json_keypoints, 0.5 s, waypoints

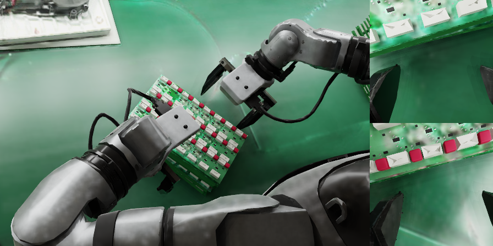R 257 -72 24, -16 38 -91, 91 42 1, 80. L 184 96 23, 11 -39 -91, -92 -38 5, 80. Camera -30 373 724, 33 -44 -84, -33 -88 33
{"right": {"points": [276.6, -116.7, 133.6, 211.6, -92.6, 23.6, 302.2, -50.6, 24.6]}, "left": {"points": [171.5, 143.2, 133.1, 138.3, 77.5, 25.9, 230.5, 115.5, 20.6]}}

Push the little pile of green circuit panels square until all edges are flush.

{"right": {"points": [288.3, -106.8, 129.3, 222.0, -90.3, 18.9, 308.7, -41.9, 18.6]}, "left": {"points": [162.3, 133.8, 131.0, 138.4, 69.6, 20.6, 225.6, 118.0, 18.6]}}
